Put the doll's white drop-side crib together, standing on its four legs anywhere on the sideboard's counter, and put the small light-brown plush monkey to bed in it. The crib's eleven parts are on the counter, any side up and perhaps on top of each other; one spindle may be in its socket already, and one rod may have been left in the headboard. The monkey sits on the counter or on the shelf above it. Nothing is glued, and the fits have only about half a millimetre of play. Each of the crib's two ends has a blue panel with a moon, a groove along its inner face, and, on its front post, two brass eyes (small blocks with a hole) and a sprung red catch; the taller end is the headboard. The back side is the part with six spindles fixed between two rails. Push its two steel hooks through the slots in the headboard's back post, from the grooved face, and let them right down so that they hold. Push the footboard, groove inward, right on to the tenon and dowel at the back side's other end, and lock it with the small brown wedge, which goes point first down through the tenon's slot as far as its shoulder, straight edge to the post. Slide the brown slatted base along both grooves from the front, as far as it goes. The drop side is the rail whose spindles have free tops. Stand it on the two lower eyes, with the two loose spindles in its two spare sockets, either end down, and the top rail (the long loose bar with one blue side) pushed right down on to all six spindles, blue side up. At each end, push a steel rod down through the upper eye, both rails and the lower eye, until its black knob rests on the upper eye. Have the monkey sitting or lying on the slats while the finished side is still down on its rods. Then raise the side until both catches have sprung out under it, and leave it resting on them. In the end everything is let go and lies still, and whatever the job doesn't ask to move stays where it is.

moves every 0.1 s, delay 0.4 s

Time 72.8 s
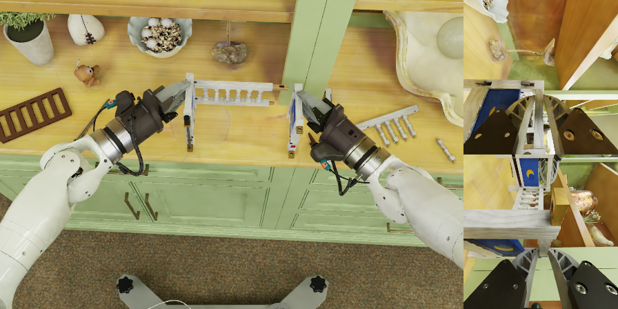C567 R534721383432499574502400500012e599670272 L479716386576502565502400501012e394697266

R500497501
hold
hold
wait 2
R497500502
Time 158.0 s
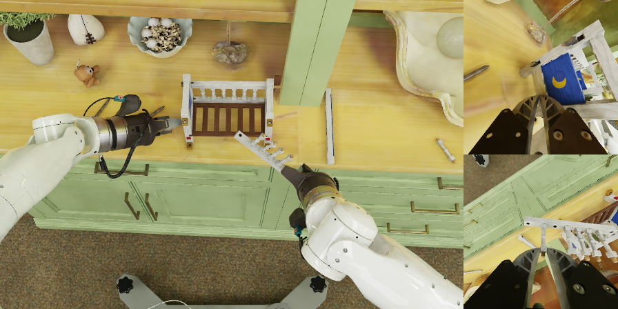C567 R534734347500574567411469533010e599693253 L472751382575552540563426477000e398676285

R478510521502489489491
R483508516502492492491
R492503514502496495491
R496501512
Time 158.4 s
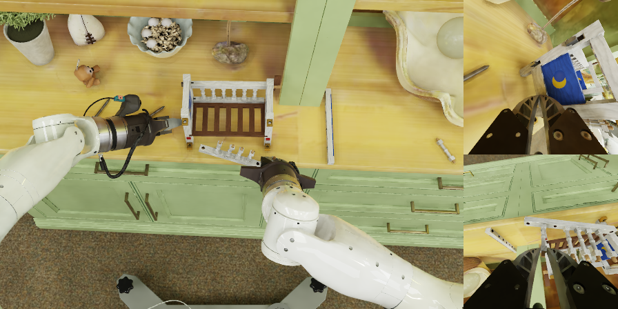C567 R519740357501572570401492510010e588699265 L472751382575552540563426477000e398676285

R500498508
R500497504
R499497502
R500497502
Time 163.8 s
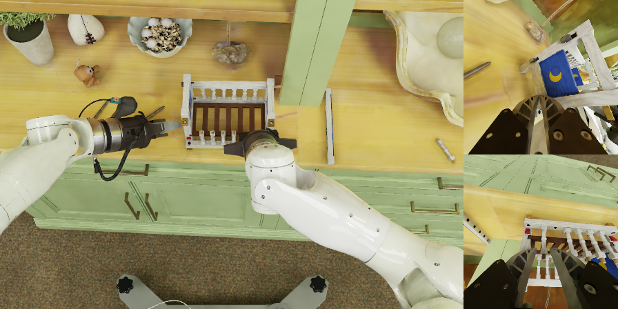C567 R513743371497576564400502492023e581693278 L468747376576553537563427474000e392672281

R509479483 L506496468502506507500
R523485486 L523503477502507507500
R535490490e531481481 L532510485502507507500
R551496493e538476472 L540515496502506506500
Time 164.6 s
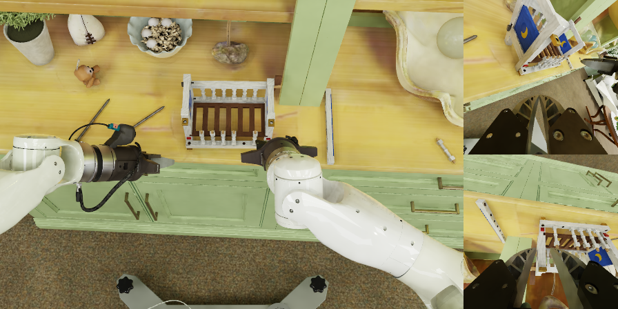C567 R526735362496576564400501492023e595685269 L472744354570565528570443457000e383665272

R567503500495497494500 L511509505500501502500
R566503502495496495500 L504505504
R567503502495497494500 L500503502
R567503504495497494500 L498502501
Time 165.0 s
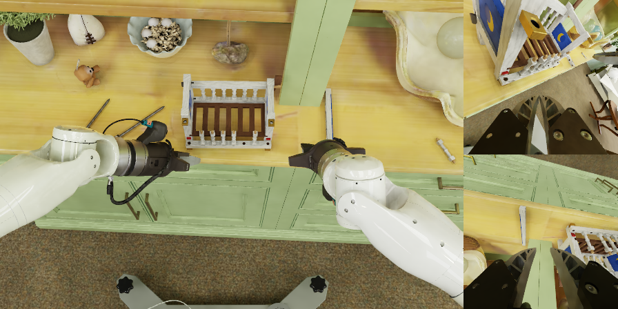C567 R551736360496580561401504487023e606675256 L483749357570567525569445453000e389667280

R565504504495496495500 L498502501
R566507504495497495500 L498502501
R566508504494496494500 L498502501
R564509505493496494500
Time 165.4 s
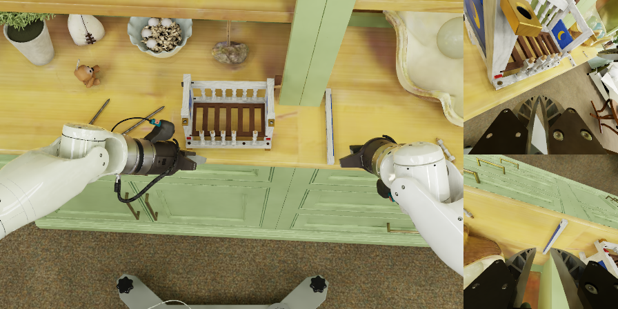C567 R576738360497584554403511479023e611668249 L485750358569567525569446452000e391668282

R563509507493496494500
R554510509494495494500
R546509509494495494500
R532509509494495494500
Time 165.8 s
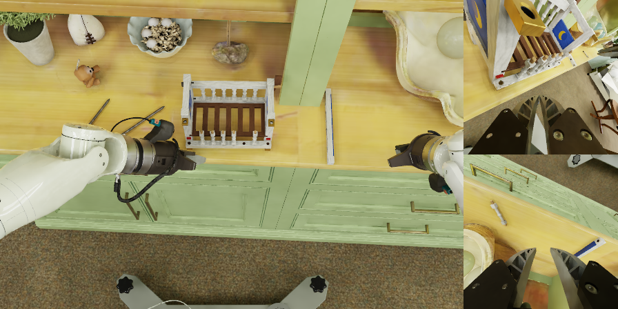C567 R602741362501589546406516470023e610666250 L484750358569568525570446453000e391668282

R522508510495496495500
R512507509496497497500
R508505507497498497500
R504502505
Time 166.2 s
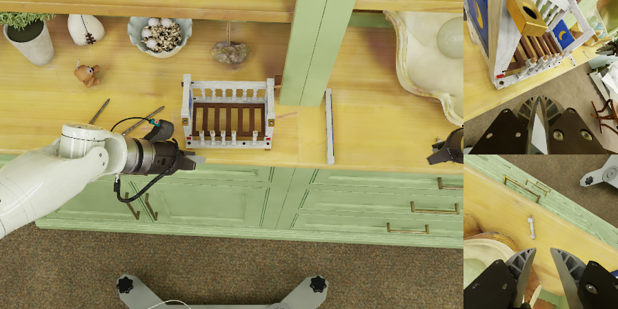C567 R621746364506593538410521461023e608667258 L484750358569568525570446453000e391668282

R501499503
R501498501
hold
hold
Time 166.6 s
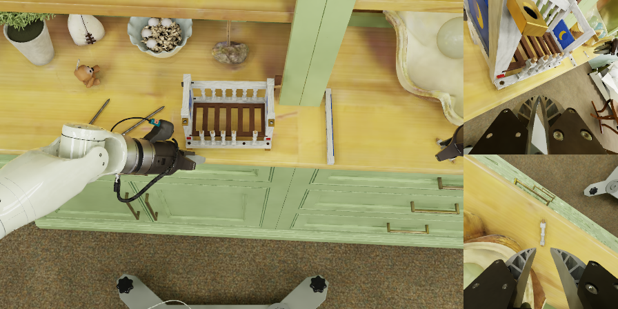C567 R625749367508594533413523457023e605667264 L484750358569568525570446453000e391668282

hold
R500509504
R501519506
R499517502
R500515501
R501515503
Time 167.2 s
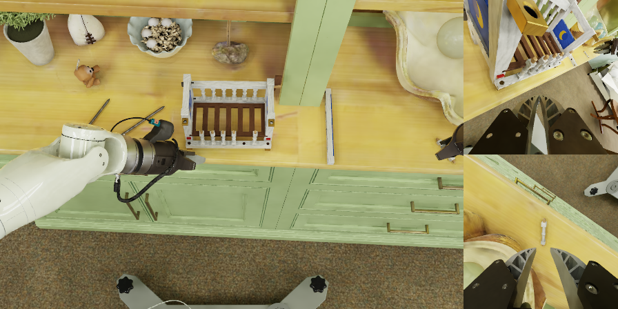C567 R625749368508594534413524457023e604667266 L484750358569568525570446453000e391668282

R500516502
R500512501
R500510501
R500509501
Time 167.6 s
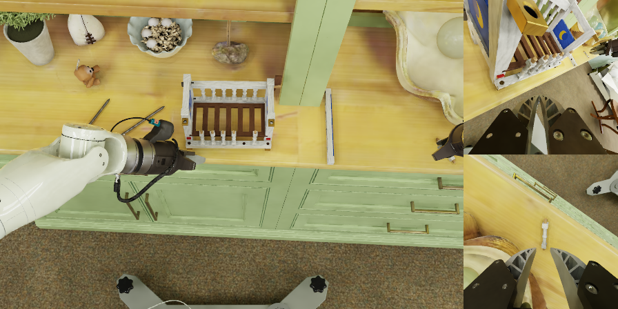C567 R625755369508594534413523457023e602670268 L484750358569568525570446453000e391668282

R500507500
R500507500
R500507501
R499507501
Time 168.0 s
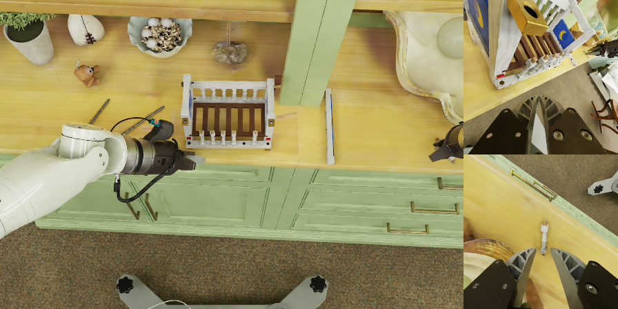C567 R626759370508594534413523457023e600671270 L484750358569568525570446453000e391668282

R499506500
R499505499499501500487
R499506499499501500487
R499505498499501500482
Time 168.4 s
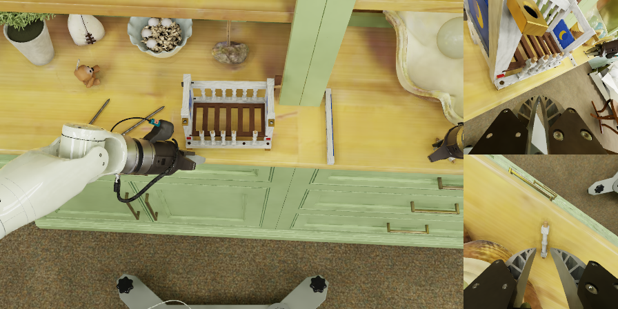C567 R626760371508594534413523457023e599672272 L484750358569568525570446453000e391668282

R500504497500500500488
R500504497500500500494
R500504497499500500495
R500504498499500500495
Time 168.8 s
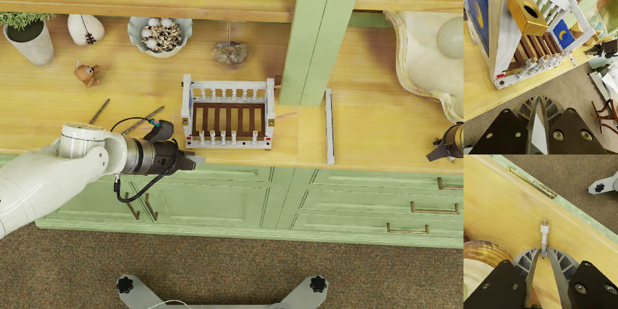C567 R626761371508594534412523458006e599672272 L484750358569568525570446453000e391668282

R500504498
R500504497
R500504497
R500504498
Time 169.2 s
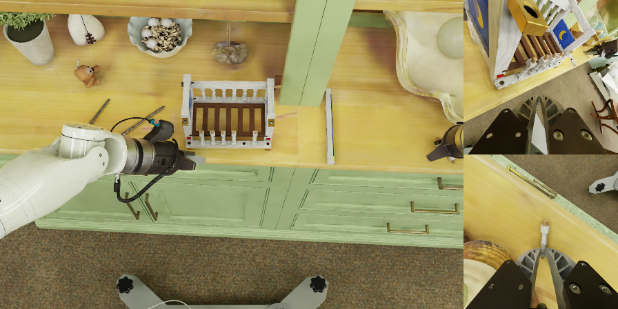C567 R626761371508594534412523458006e599672272 L484750358569568525570446453000e391668282

R500504498
R500504497
R500504497
R500504497
R500504497
R500504497
R500504498
R500504498
R500503497
R500495497
R500487497
R499483499502505502495
R497484500504509504495
R495491496506514507495
R494496493507517509495
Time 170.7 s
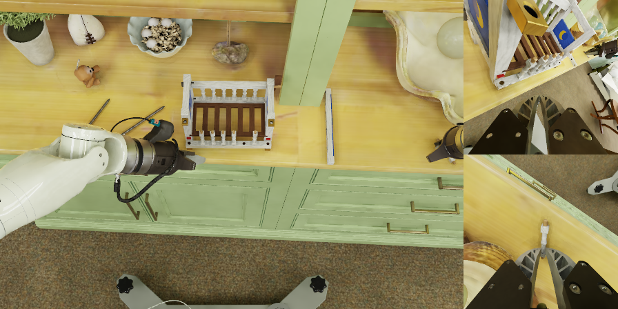C567 R626759370508594533412523457006e600672270 L484750358569568525570446453000e391668282

R493497491507519511495
R492496492508521512495
R490496493508521512495
R489497492508521512495
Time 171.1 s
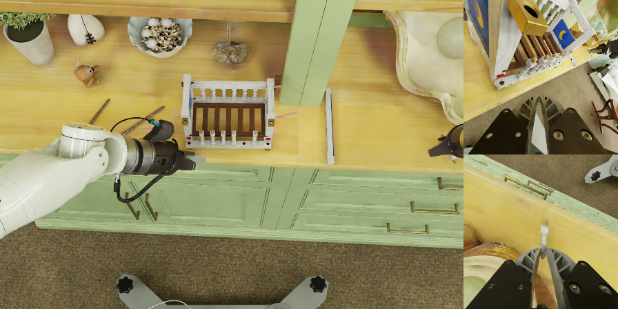C567 R625755369507592539404517478006e604672264 L484750358569568525570446453000e391668282

R487497493508520513495e509494477
R485497492507520514495e509489479
R485498492506520514495
R482499492507520514495
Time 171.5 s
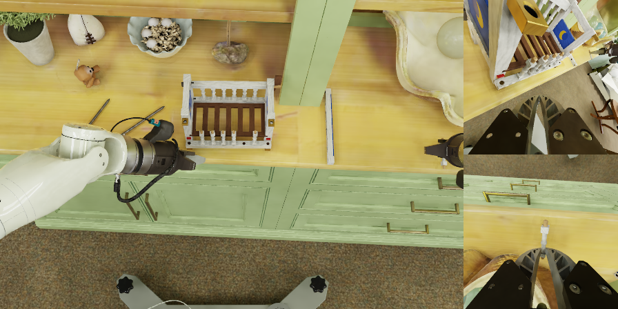C567 R621753366505588548401500510006e608674253 L484750358569568525570446453000e391668282

R481497493507519515495
R479498492506518516495
R478497493506518516495
R477498493506518516495
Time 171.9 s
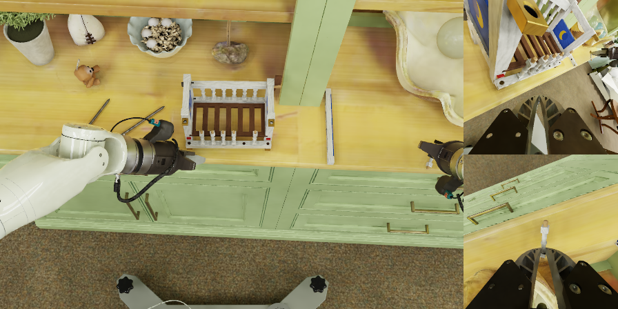C567 R615752365503582557411477538006e611671246 L484750358569568525570446453000e391668282

R475498494506518517495
R474498494506517518495
R472498494506516518495
R472498494505516519495
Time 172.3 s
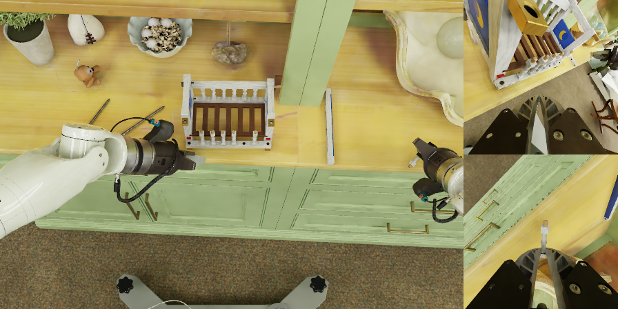C567 R607751363501576565433452557006e612667240 L484750358569568525570446453000e391668282

R470499494505516520495
R471498495505515519495
R469499494505514520495
R469499495505514521495
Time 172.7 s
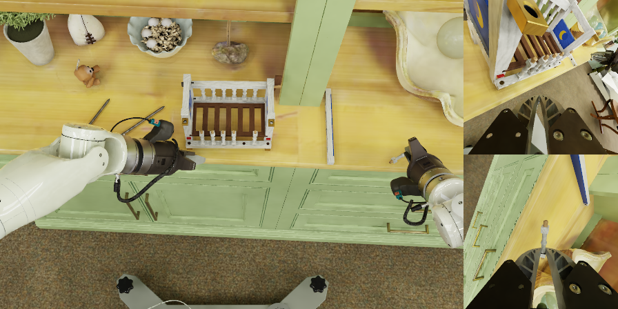C567 R597749361499569572465432565006e613665238 L484750358569568525570446453000e391668282

R469500495505514521495
R467499496505514522495
R466499496504513522495
R466498497504512522495
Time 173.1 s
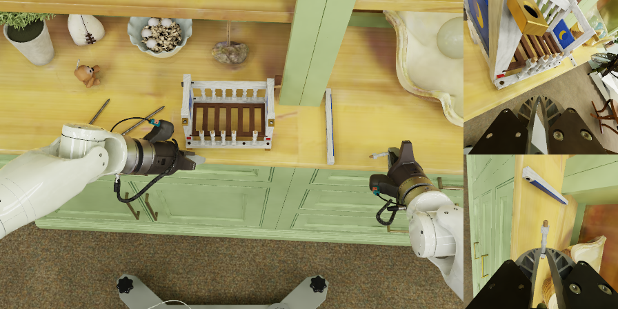C567 R586747360497562579502421562006e613665237 L484750358569568525570446453000e391668282

R466498498505511523495
R466498498505511524495
R466498498504511524495
R466498498504510524495
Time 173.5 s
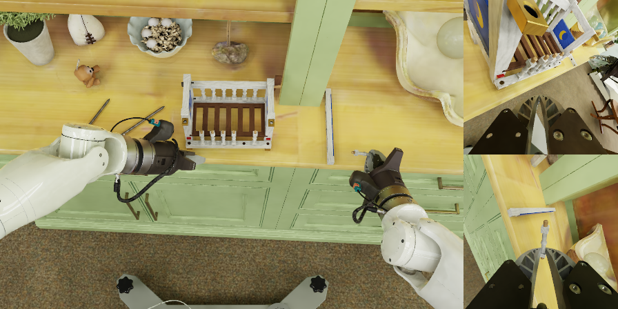C567 R574747360495554584539423552006e612670237 L484750358569568525570446453000e391668282

R466498499504510525495
R467498499504510525495e488532494
R467497500504508525495e486533493
R469498500504508526495
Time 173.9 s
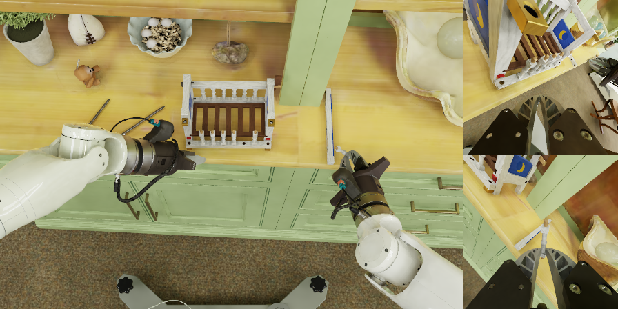C567 R561746360493545589570439537006e610679237 L484750358569568525570446453000e391668282

R471498501504508525495
R471500501503508525495
R470500501503506521495
R469499502502505518495
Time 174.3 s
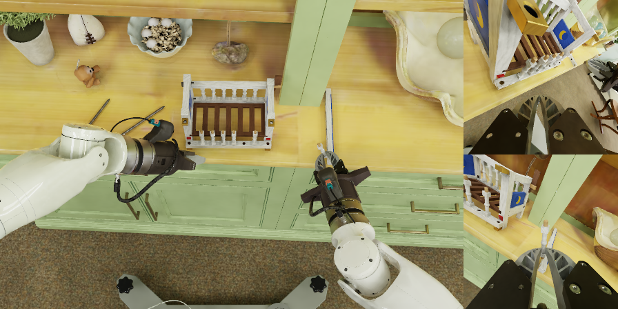C567 R548744360489536593591467523006e604691236 L484750358569568525570446453000e391668282

R467500502501503511495
R466499503501501505495
R457498508
R449498511
